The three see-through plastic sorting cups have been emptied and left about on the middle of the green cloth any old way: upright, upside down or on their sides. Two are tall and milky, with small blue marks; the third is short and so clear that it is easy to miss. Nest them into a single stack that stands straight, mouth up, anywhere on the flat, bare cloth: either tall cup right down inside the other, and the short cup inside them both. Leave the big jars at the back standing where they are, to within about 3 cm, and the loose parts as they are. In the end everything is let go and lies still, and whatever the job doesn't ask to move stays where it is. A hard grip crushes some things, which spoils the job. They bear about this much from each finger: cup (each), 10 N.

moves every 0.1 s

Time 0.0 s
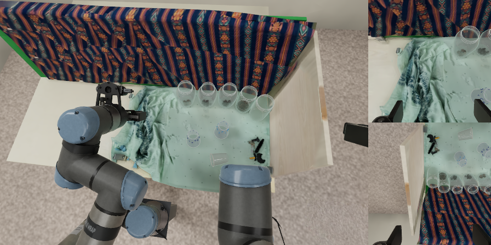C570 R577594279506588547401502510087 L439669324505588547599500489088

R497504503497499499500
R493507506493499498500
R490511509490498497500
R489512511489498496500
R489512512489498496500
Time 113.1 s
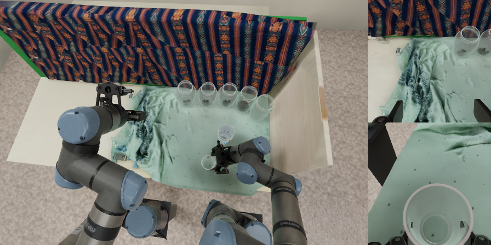C570 R514762292438578492487500599062 L439669324505588547599500489087

hold
hold
hold
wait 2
R500500499500500500526
R500500500500500500526
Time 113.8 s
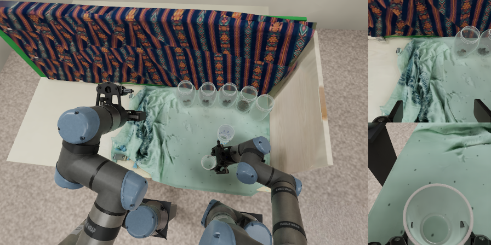C570 R514762292438578492487500599062 L439669324505588547599500489087

R500500500500500500526
R500500500500500500526
R505478500500500500517
R511457501
R510450502501500493500
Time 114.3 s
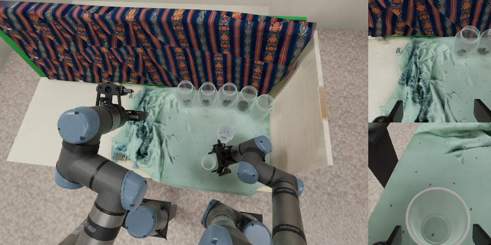C570 R515758292438578492487500599087 L439669324505588547599500489087

R508451501502500486500
R502461500503500478500
R497470499504500473500
R495476499505500471500
R493480500505500469500
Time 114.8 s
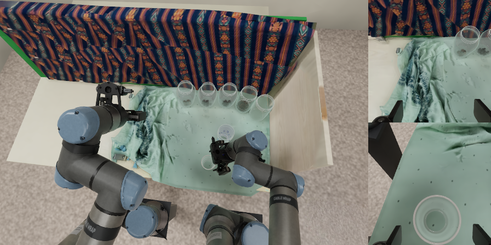C570 R516747291454589493487501599087 L439669324505588547599500489087

R493481501506500469500
R492482501506500468500
R492482501506500468500
R492482501506500468500
R494486502505500476500
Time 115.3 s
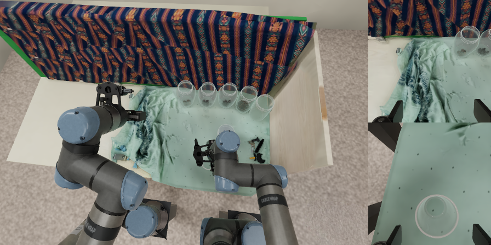C570 R514742291486599497487501599087 L439669324505588547599500489087

R495490502503500484500
R497494502502500491500
R498497501501500496500
R499498501
hold
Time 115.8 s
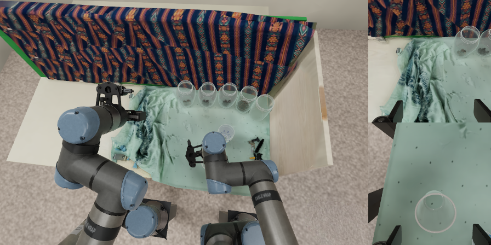C570 R512740291499600500487500599087 L439669324505588547599500489087

hold
hold
hold
hold
R500506500500500500460
R500511500500500500460
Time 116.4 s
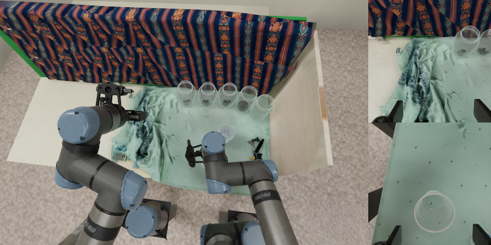C570 R512740292500600500487500599087 L439669324505588547599500489087

R500516500500500500460
R500520499
R500518499500500500460
R500517499500500500460
R500516499500500500471
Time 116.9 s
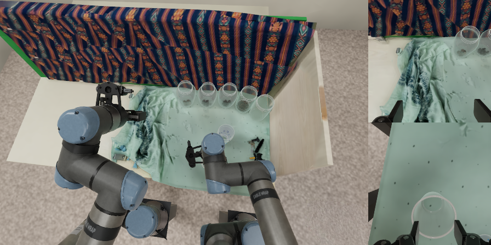C570 R512744292500600500487500599047 L439669324505588547599500489087

R500516499500500500471
R500514499500500500476
R500513498500500500489
R500512498
R500512498
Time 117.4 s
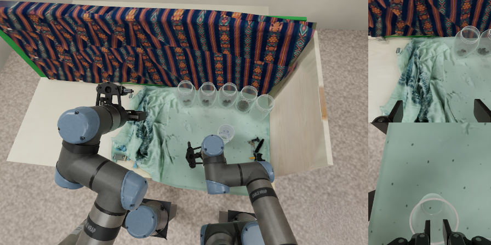C570 R512748292500600501487499599019 L439669324505588547599500489087

R500511498
R500510498
R500509499
R500509499
R500508499
